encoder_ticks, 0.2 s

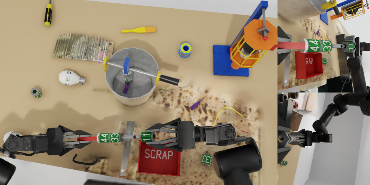R joints 6 -22 14 -107 -17 -10 80, 277 -21 218, -16 99 0, 97 15 18, 28. L joints 33 46 3 -113 14 -17 -56, 261 175 137, 21 -91 -37, -97 -15 -18, 12. Camera 159 1 1087, 27 3 -96, 10 -99 0
2120,1801,2205,831,1855,1936,2956,28,2427,2574,2082,760,2203,1858,1412,12

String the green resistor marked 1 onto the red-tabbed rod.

2116,1813,2218,839,1869,1931,2948,0,2427,2574,2082,760,2203,1858,1412,0
